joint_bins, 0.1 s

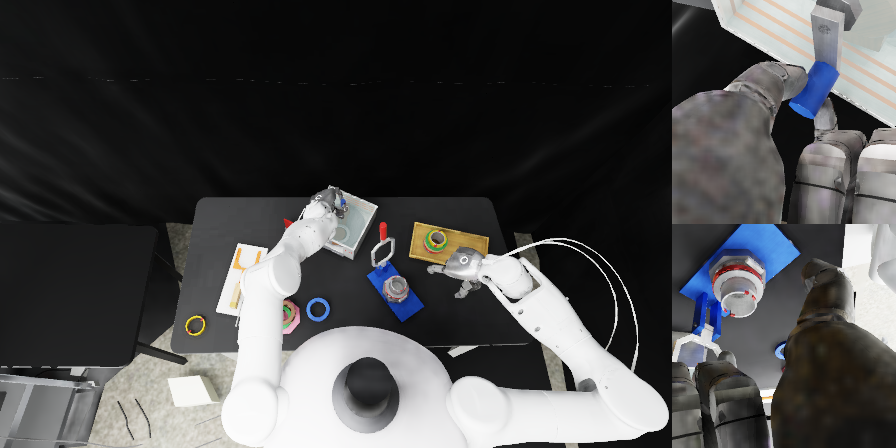R joints 76 -90 15 118 -123 18 31, 345 -272 238, 0 0 -100, -74 -67 0, 84, tips -53 -54 197, -49 -151 196, -18 -80 94, 2 -80 88, 23 -81 82. L joints 95 -1 -53 38 -13 -18 -10, 673 31 127, 24 -49 -84, 89 45 0, 15, tips -37 88 191, -38 112 193, -17 77 97, 3 78 91, 24 78 85. Camera 8 50 1295, 45 1 -90, 0 -100 -1

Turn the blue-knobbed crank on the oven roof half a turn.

128 128 128 128 128 128 128 234 128 128 128 128 128 128 128 128 128 128 128 128 128 128 128 128 129 128 128 128 128 127 33 128 128 128 128 128 128 128 128 128 128 128 128 128 128 128
